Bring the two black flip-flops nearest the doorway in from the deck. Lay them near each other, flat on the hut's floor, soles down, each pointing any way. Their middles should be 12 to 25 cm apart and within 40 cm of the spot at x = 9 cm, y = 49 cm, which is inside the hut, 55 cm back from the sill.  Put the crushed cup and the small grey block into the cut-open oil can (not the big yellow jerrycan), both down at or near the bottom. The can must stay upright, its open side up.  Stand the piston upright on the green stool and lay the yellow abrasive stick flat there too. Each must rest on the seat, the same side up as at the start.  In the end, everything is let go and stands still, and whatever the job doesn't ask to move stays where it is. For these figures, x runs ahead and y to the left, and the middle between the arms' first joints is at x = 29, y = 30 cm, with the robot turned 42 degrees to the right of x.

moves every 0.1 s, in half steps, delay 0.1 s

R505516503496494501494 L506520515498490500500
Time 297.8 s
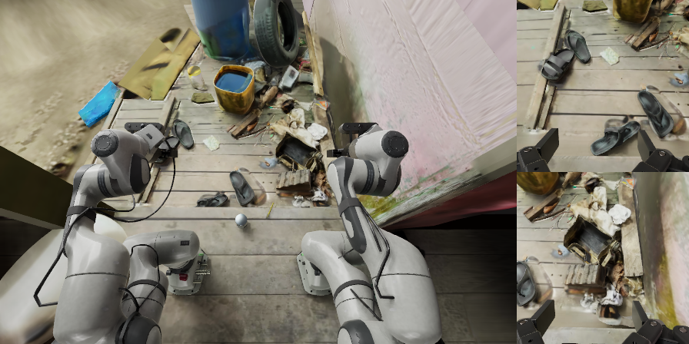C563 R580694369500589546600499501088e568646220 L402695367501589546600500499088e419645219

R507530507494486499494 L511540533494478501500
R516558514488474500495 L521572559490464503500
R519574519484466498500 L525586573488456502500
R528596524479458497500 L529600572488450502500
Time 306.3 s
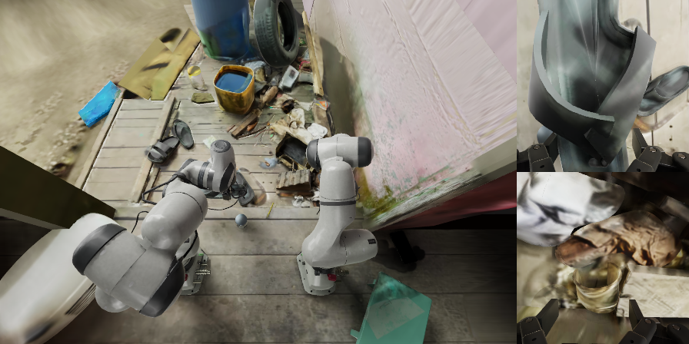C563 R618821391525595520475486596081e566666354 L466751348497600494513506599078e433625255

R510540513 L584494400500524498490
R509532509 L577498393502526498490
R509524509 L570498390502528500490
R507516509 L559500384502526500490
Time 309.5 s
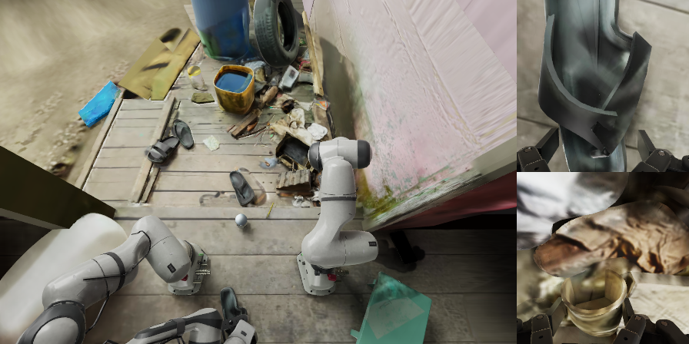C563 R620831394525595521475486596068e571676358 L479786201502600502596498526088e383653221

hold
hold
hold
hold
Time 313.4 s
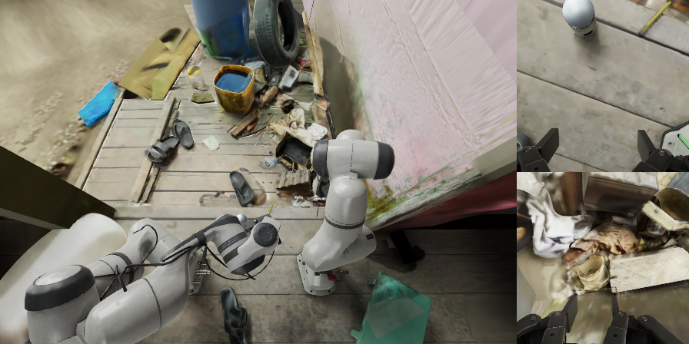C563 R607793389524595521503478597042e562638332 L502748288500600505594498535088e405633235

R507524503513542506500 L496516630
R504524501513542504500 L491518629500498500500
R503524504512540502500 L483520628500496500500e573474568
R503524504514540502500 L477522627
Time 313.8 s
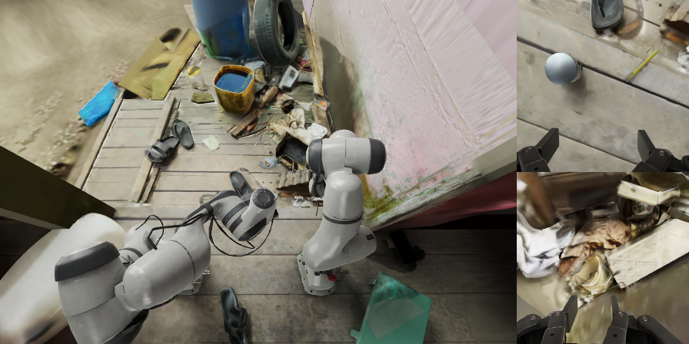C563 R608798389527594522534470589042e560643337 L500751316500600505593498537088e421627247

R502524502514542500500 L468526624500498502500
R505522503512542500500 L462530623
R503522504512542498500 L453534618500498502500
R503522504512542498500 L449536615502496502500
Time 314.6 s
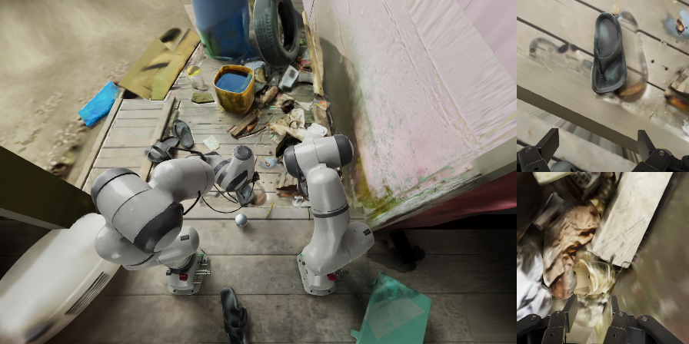C563 R609807390542589518577454545042e543657344 L479765365498600506591500541088e428622292

R506516499509534495500 L448558607
R502514500505528495500 L449566605500496502500
R506510499503520495500 L460578597
R504508501501514496500 L466584596503498504500
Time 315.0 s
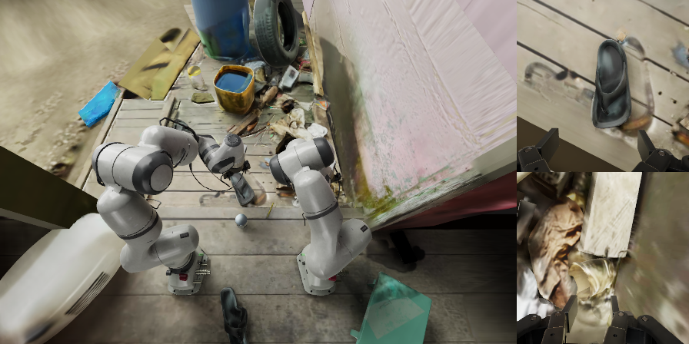C563 R610810389549586513583449523042e533664344 L467779386497600505590500544088e415632321

R500506498502508498500 L475596589502496502500
R504502497 L479602586
L484602577502498502500
L487600573
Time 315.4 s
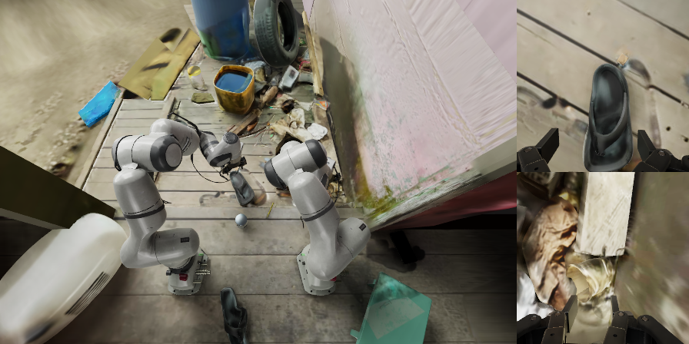C563 R610811390551585511583448518042e528667344 L461800403496600505589501546088e413648341

L493576558502496502500
L495556547
L496522527
L500502512
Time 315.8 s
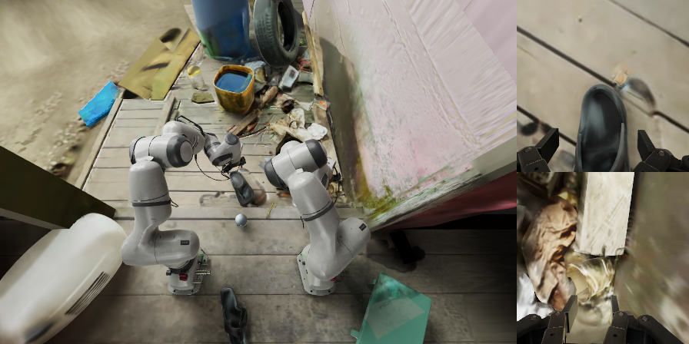C563 R610811390551585511583448518042e529667344 L459816413495600505588502548088e415663351

L501492504
L499492504
L498496502e508494497
hold
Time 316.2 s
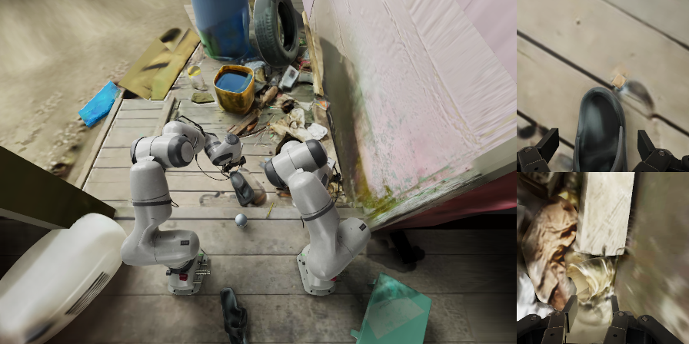C563 R610811390551585511583448518042e529667344 L459816414495600506588502548088e415663351

hold
hold
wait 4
R500500500499486504508
R500502500495474509508
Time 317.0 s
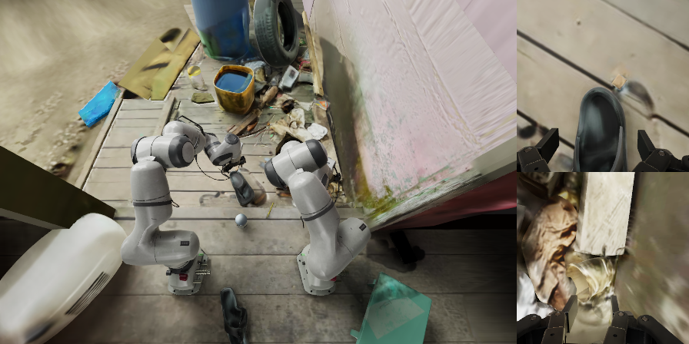C563 R610811390551585511583448520043e531666344 L459816414495600506588501548088e416663351

R504500499492460515506
R506500501489450518500
R500502500487448518500
R497504496484448515500
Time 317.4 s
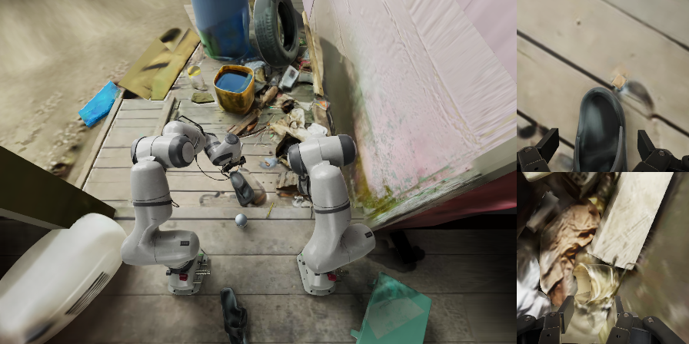C563 R611811390537591519577458549050e551659348 L459816414495600506588501548088e416663351

R494504501484446513500
R494506499483446511500
R499506496481448509500
R500506498481448507500
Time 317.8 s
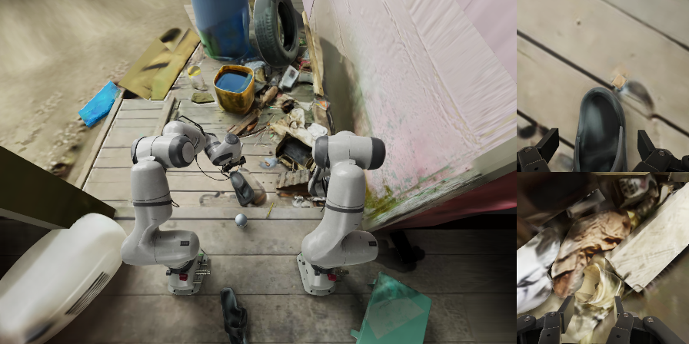C563 R611813390522596519552472580050e570653346 L459816414495600506588502548088e416663351

R496506501481446505530
R500508498480446503530
R499510496480448499527
R498510498481448497517
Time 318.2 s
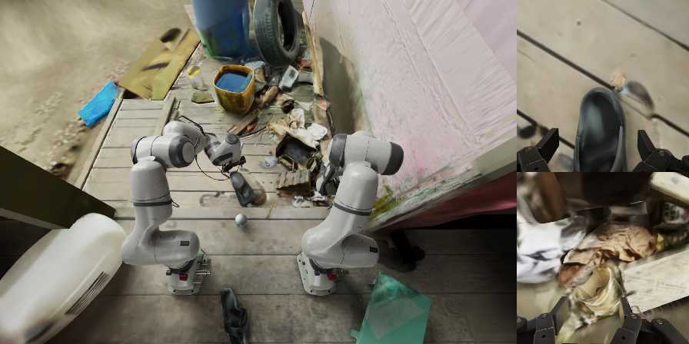C563 R611814390513598512516486598066e581652344 L459816414495600506588502548088e416663351

R498510498483446495508
R502514498483446495500
R506516497485450492500
R504514497486452490500
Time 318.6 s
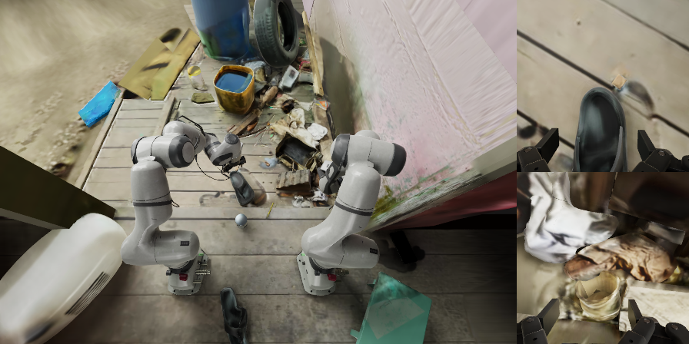C563 R611816390514599505475498597080e583652344 L459816414495600506588502548088e416663351

R502510498491462491500
R502508498493472493500
R504504497497484496500
R503502495
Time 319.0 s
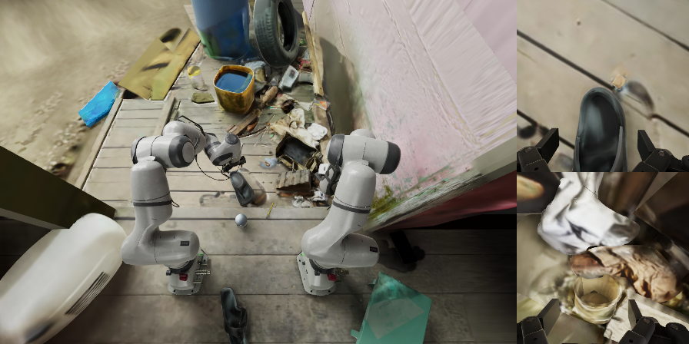C563 R611818390517598503451506587080e580654346 L459816414495600506588502548088e416663351

hold
R499502496
hold
hold
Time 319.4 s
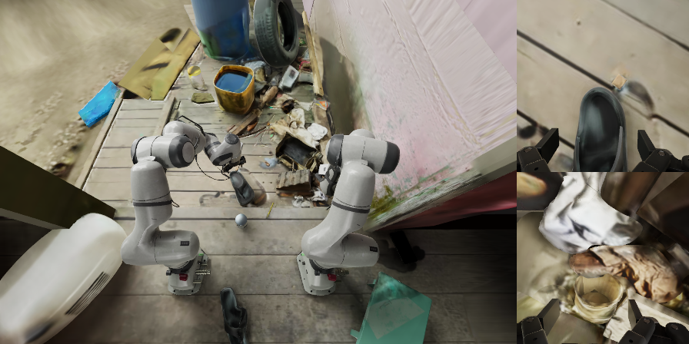C563 R611818390517598504450506587080e580655346 L459816414495600506588502548088e416663351

hold
hold
hold
hold
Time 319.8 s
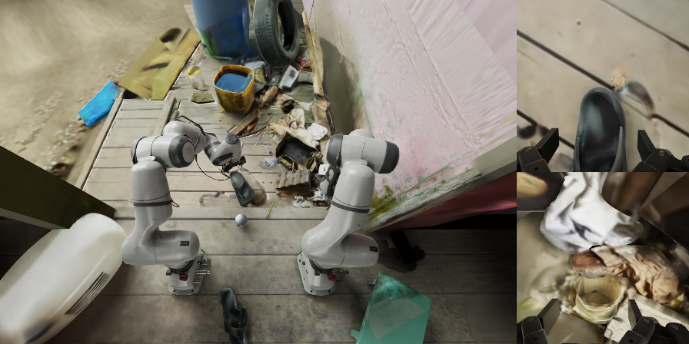C563 R611818390518598504450506587080e580656347 L459816414495600506588502548088e416664351

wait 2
R502518500 L498520502
R502538502 L499540504
R505546503 L501568506500502500500
R505536505 L501580508502504500500
R505522505 L500574510
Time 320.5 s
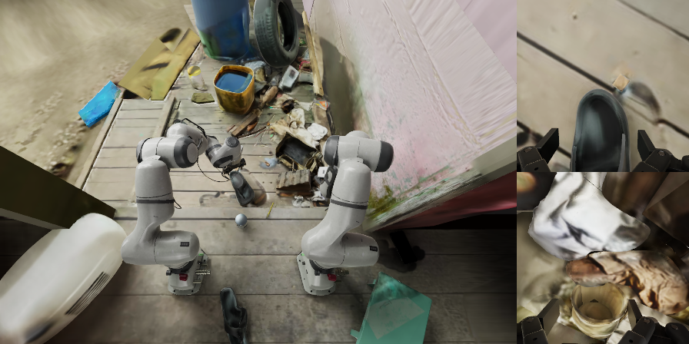C563 R611826389518598503450506586080e580661350 L459825414495600505588502547088e418670354

R505520503 L499564508
R505524503 L499552508
R505524503 L499550508
R505520503 L501540506
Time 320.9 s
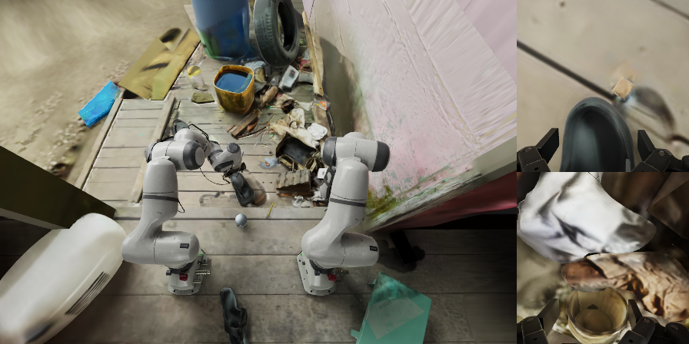C563 R612830390518598503450506586080e580666353 L459838415495600506589502546088e420681358

R505516503 L499528504
R505512503 L501518504
R503510504 L501518504e512514502
R500504502500502500460 L500512502500500500471
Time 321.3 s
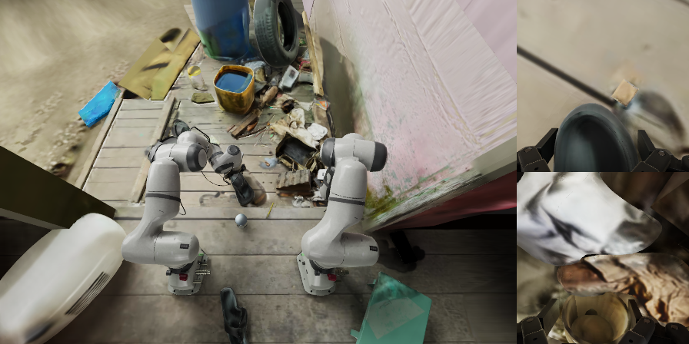C563 R613833390518598503450506586080e580669354 L458844416495600506589502546088e421686359

R500498502500502500460 L502502500500500500471
R500498502500500500463 L502496502500500500474
R500498500500500500469 L500500498500500500481
R500498500500500500469 L500500498500500500480
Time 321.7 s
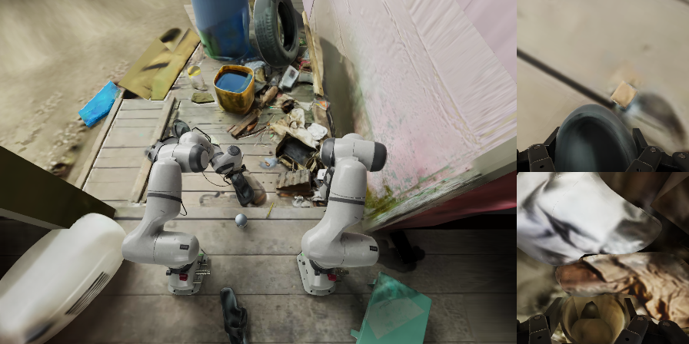C563 R613834390518598504450506587071e580669354 L458845416495600506589502546078e423687359

R500498500500500500468 L500500498500500500480
hold
R500498500500500500514
R500500500500500500507
R505502503500500500507
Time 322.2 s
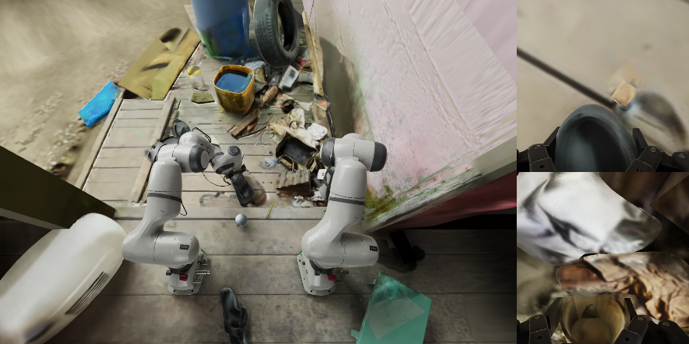C563 R613833390518598504450506587074e580669354 L458845416495600506589502546078e423687359

R509504505
R511506506
R511508506
R507508505
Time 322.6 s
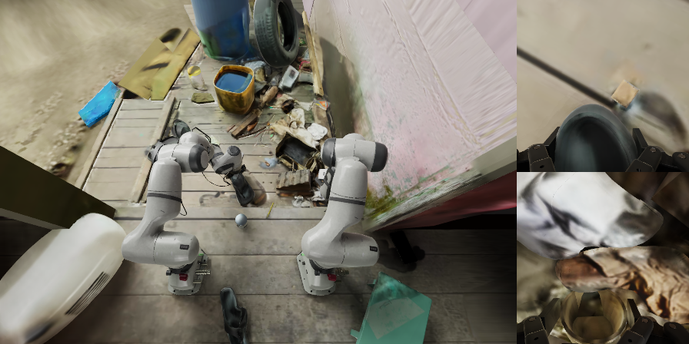C563 R615834391518598504451506587077e581669354 L458845416495600506589502546078e423687359

R505506503
R500502502498500500462
R500502502498500500462
R502500502500500500465
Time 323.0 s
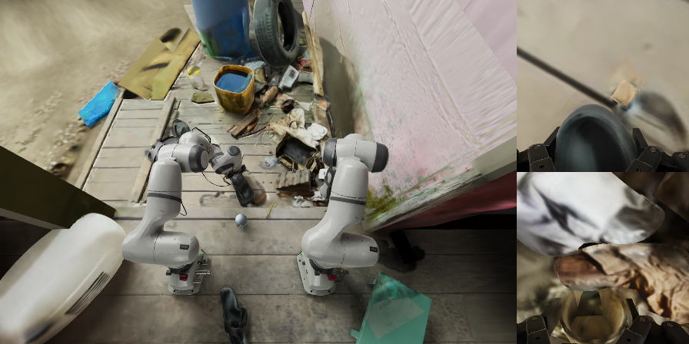C563 R615834391518598503451506587072e582670354 L458845416495600506589502546078e423687359

R502500500500500500470
R500500500500500500470
R500502500500500500470
hold
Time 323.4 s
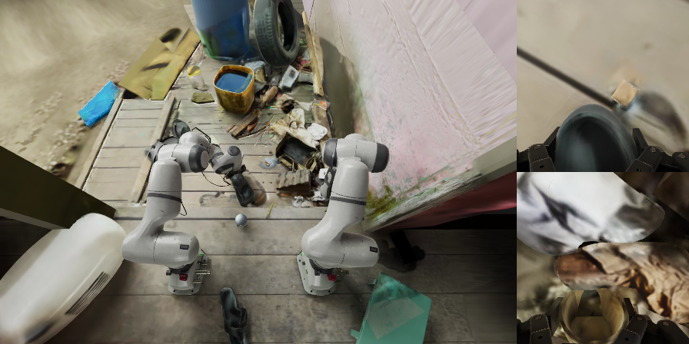C563 R615834391518598503451506587070e582670354 L458845416495600506589502546078e423687359

hold
hold
hold
hold
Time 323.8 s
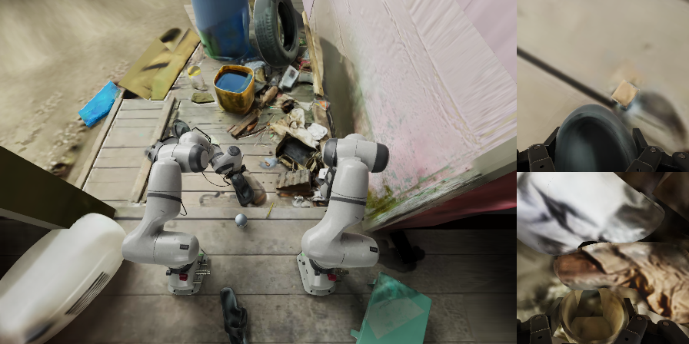C563 R615834391518598503451506587070e582670354 L458845416495600506589502546078e422687359

R502496500 L500490500
R504492499 L500482500
R506486499 L500476500
R506482497 L500478500
R501480496 L500480500
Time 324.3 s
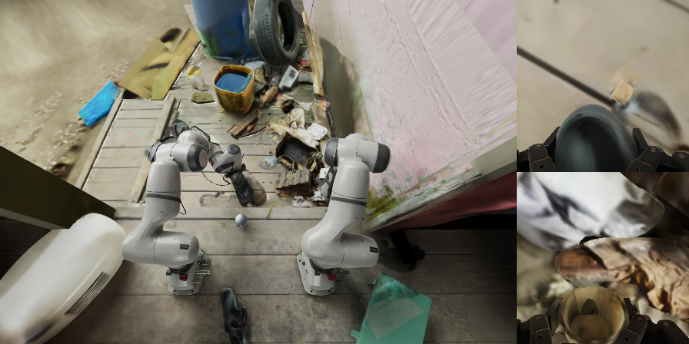C563 R617833392518598503451506587070e583669354 L458841416495600507589502546078e422684358

R499478496 L500480500
R498478498 L500478498
R500476498 L500480498
R499478496 L500488498
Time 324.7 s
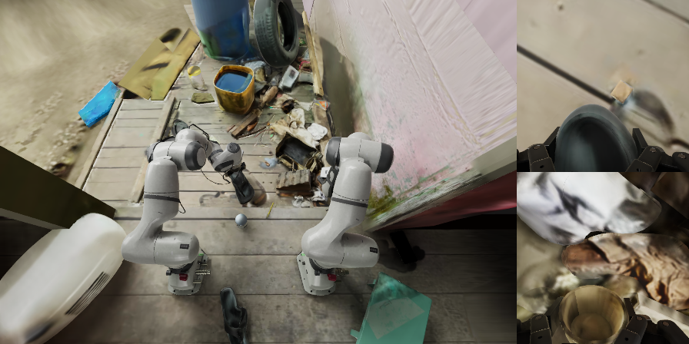C563 R617829392518598503451506587069e583665352 L458837416495600507589502546078e421680358

R499478496
R497486496
R498492498
R498498498
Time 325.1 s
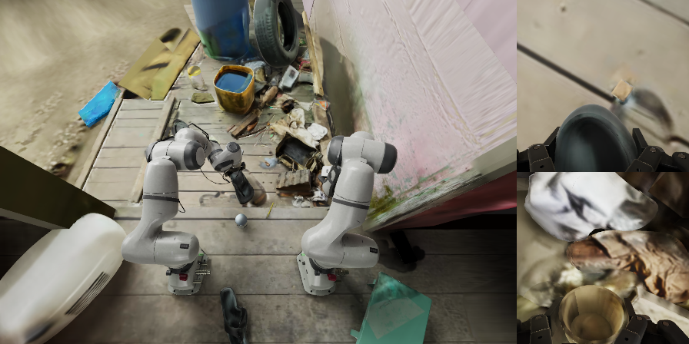C563 R617826391518598503451506587069e583662350 L458836416495600506589502546078e421679357

hold
hold
hold
hold
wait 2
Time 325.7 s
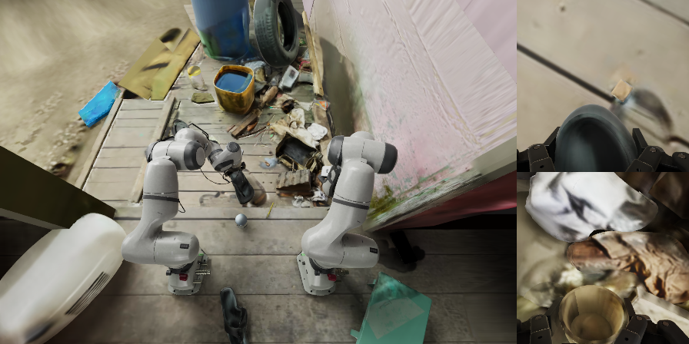C563 R617826391518598503451506587069e583662350 L458836416495600506589502546078e421679357

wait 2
R496480499 L500474500
R491462497 L500446500
R487432496 L499402496
R485420494 L497380492
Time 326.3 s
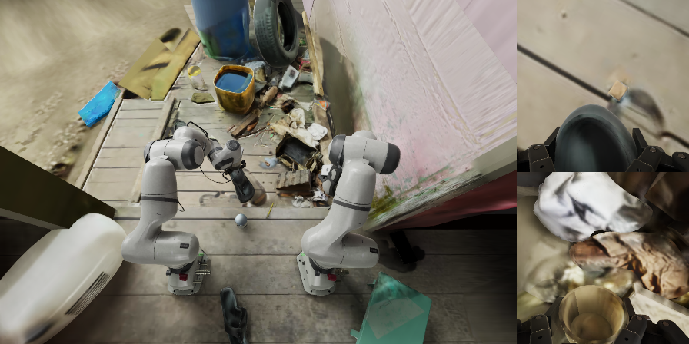C563 R616820391518598503451506587069e583657346 L459829417495600507589501546078e420673355

R483404493 L500370484
R482398491 L501372478
R470400503500498502490 L505374469
R460408516500496502490 L507374467e498406423
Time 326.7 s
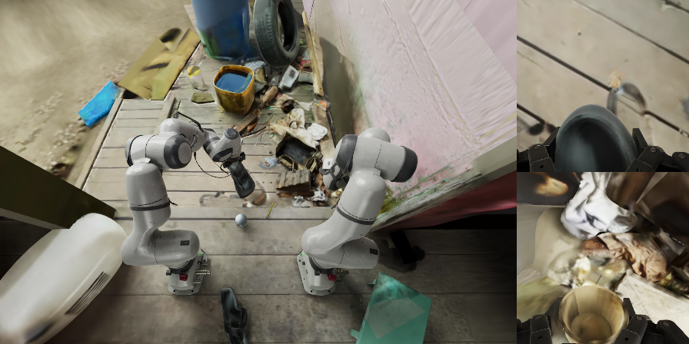C563 R612800391518598504450506587069e582641334 L460802415495600507589501546078e416654345

R440444544503490506490 L508374460e505410416
R428472562505486507490 L511376456
R422500575505484509490 L517386439
R427506578503484510490 L519396426
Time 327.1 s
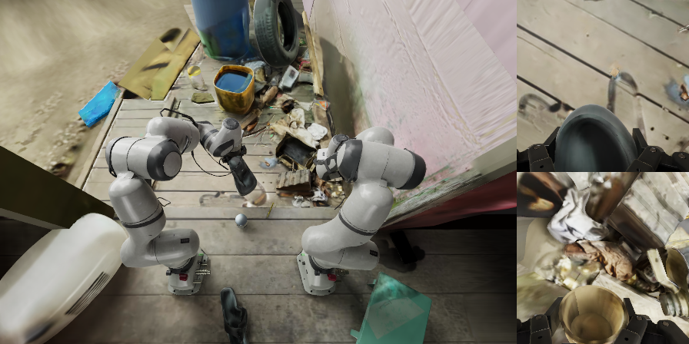C563 R599788400514599508443501582069e579634326 L463776407495600507589501546078e417636327

R427508580503486510490 L528416403
R429506580505486509490 L532430392
R427506578505484509490 L534454381
R427506578504484512490e513532534 L536466379
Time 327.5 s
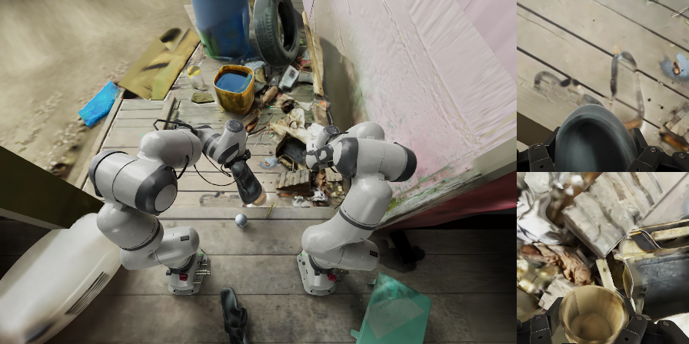C563 R583789417506599513433494574069e579639332 L470759388495600507589501545078e423624303

R427506578504486512490e516536536 L536480377
R429506580503486510490 L538486377500502500490
R425508576502484510490 L538492377
R423508579502484510490 L538494379
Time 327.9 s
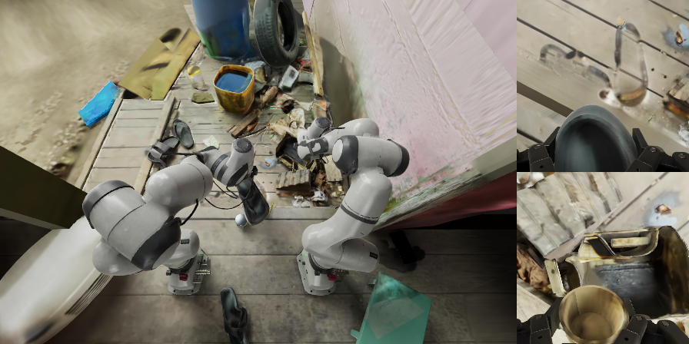C563 R567789432497599516425487565069e581646339 L479755362495600507590501544078e430621277

R434522573502488510490 L536498377
R445538563501490508490 L534502375
R461558546501494506490 L530510376500502500490
R473564536 L528514376
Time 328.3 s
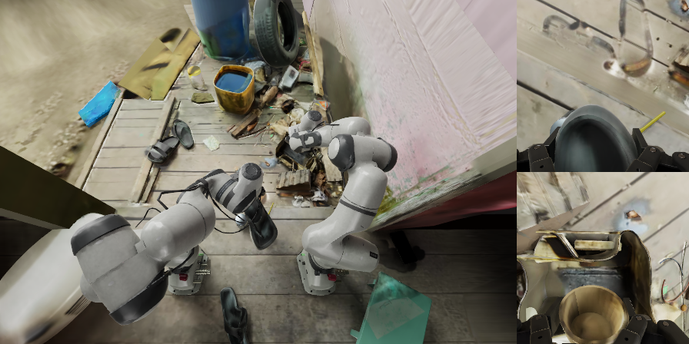C563 R554794446489598517421481558069e581657347 L487755336495600506590501544078e427623257

R485572522 L524522379500502500490
R487574520 L522528379500504500490
R491576518 L520536380502504500490
R493576519 L519542384502504500490
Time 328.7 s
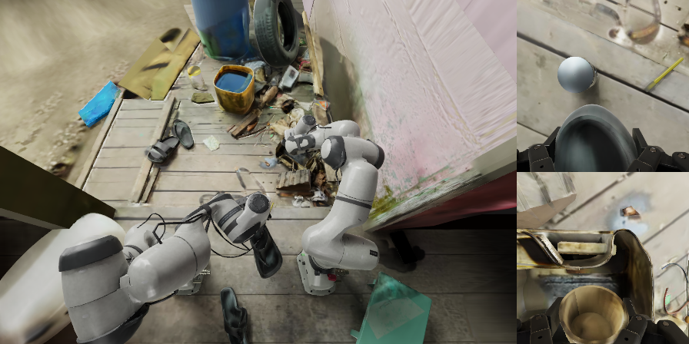C563 R550809450488598516421481558069e579669354 L493760309495600506592502540078e420626247

R493574519 L517546384502504500490
R491576520 L519548384500504500490e508500499
R491566520 L517552396500504500490e528498508
R491560520 L516556405500504500490
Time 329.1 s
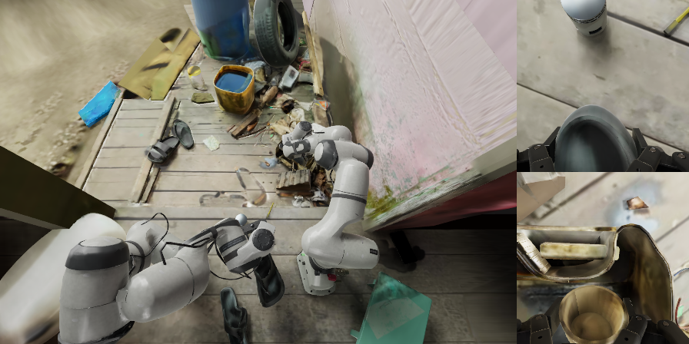C563 R548824453488598516421481558069e577682359 L497770284496600507593502536078e420626247

R492550515 L513570441
R494546513 L508580472
R497532509 L506568499
R499522506 L503558495e568526480
